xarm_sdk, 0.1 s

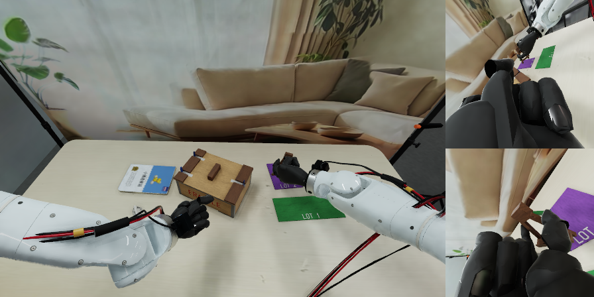R 600 -246 124, 80 -19 -56, -31 -94 -12, 38, tips -11 -127 196, -10 -175 193, -20 -127 109, -5 -129 101, 11 -125 93. L 393 32 230, 79 -54 29, 8 -38 -92, 0, tips -6 139 178, -19 143 176, -33 122 110, -15 126 104, -3 128 97. Camera 82 -11 704, 72 1 -70, 0 -100 -1
right.set_servo_cartesian([599.7, -245.7, 124.3, -167.7, -54.7, -28.5])
right.set_gripper_position(340)
right.move_thumb(-10.5, -126.8, 196.2)
right.move_index(-9.8, -175.5, 193.3)
right.move_middle(-19.7, -127.0, 109.4)
right.move_ring(-4.9, -129.3, 101.3)
right.move_little(11.0, -124.5, 92.5)
left.set_servo_cartesian([393.3, 31.7, 230.1, -72.6, -14.8, -129.0])
left.set_gripper_position(0)
left.move_thumb(-5.9, 138.7, 177.7)
left.move_index(-19.2, 143.3, 176.2)
left.move_middle(-33.4, 122.1, 109.8)
left.move_ring(-14.8, 125.9, 104.4)
left.move_little(-2.9, 128.2, 97.2)

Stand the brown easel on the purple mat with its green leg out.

right.set_servo_cartesian([606.9, -257.5, 116.4, -173.5, -56.3, -23.7])
right.set_gripper_position(218)
right.move_thumb(-10.7, -126.9, 196.2)
right.move_index(-9.9, -175.6, 193.4)
right.move_little(10.9, -124.6, 92.5)
left.set_servo_cartesian([393.6, 32.0, 230.0, -72.6, -15.0, -128.8])
left.move_thumb(-6.0, 138.9, 177.6)
left.move_middle(-33.5, 122.1, 109.8)
